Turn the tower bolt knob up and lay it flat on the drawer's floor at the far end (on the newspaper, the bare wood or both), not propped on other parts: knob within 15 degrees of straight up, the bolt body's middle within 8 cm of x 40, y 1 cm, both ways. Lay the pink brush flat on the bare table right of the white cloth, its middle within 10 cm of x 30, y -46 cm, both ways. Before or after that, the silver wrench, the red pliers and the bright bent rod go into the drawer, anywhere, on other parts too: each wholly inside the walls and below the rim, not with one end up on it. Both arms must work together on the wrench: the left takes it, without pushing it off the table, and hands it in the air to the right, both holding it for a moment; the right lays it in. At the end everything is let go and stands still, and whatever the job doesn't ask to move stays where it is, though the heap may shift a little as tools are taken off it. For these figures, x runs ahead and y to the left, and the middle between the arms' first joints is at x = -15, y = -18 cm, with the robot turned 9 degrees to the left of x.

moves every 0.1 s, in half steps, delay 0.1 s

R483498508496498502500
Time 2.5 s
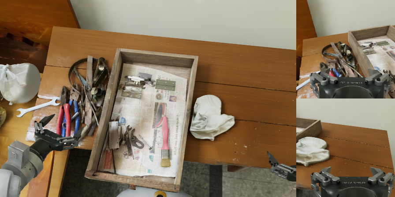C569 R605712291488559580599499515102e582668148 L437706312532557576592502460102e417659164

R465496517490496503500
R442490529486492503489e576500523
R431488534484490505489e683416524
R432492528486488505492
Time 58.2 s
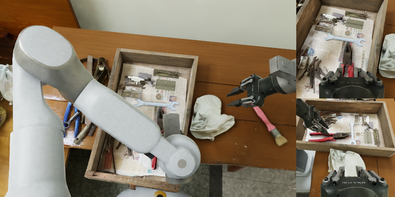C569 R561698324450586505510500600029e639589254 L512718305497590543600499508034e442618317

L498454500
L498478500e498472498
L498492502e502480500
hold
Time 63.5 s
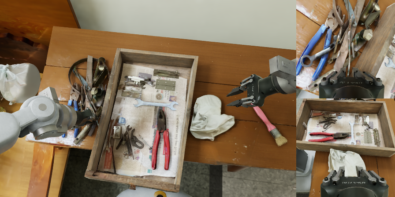C569 R561698324450586505510500600029e639589254 L453735319530592526585462536017e371620246

L494510501500498502483
L496502502500498500490
hold
hold
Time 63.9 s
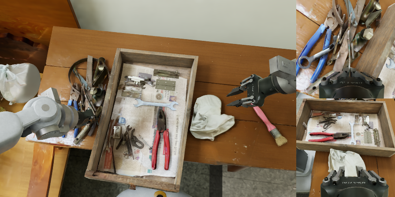C569 R561698324450586505510500600029e639589254 L452736320530592526585462536005e371620248

hold
L496484498
L492468501
L493444507
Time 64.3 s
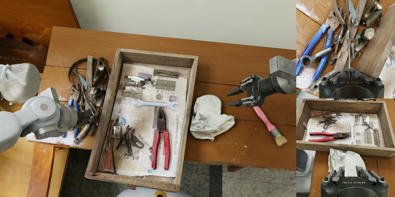C569 R561698324450586505510500600029e639589254 L451735319529592525585463537005e371620246

L497428508
L501416508
L505412506
L507430505
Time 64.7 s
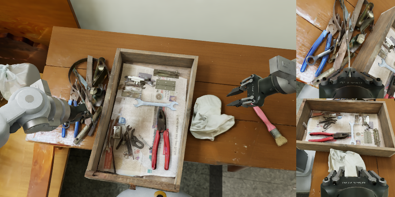C569 R561698324450586505510500600029e639589254 L450721320529592525585463537004e370621238

L506448503
L504474502
L504488504e500490502
L502496502e501490506
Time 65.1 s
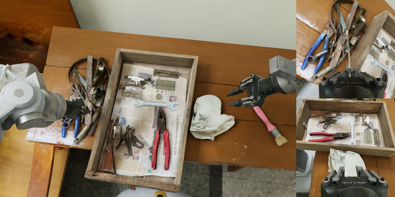C569 R561698324450586505510500600029e639589254 L450713320530592525585462537004e369621235

L504496502
L504496502
L504498502
hold
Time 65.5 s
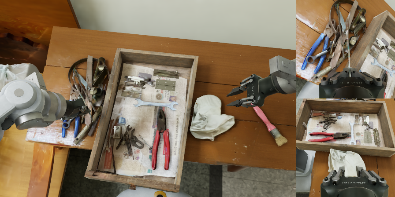C569 R561698324450586505510500600029e639589254 L450713320530592526585462537004e369620235

hold
hold
hold
hold
